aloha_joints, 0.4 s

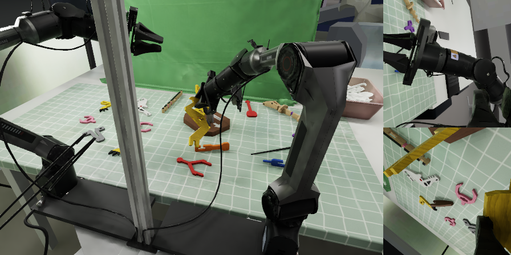R joints 29 90 -62 43 33 65, 312 -18 172, 31 64 -70, -80 -23 -56, 27. L joints -15 55 -58 -64 53 -7, 217 74 373, 44 -86 -27, -14 -36 92, 20. Camera -390 -207 531, 81 25 -54, 29 -96 0
[-0.265, 0.965, -1.020, -1.118, 0.923, -0.127, 0.20, 0.514, 1.569, -1.079, 0.748, 0.572, 1.132, 0.27]

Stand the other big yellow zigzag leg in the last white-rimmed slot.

[-0.366, 1.081, -0.947, -1.119, 0.693, 0.198, 0.21, 0.479, 1.570, -1.154, 0.885, 0.533, 1.239, 0.00]
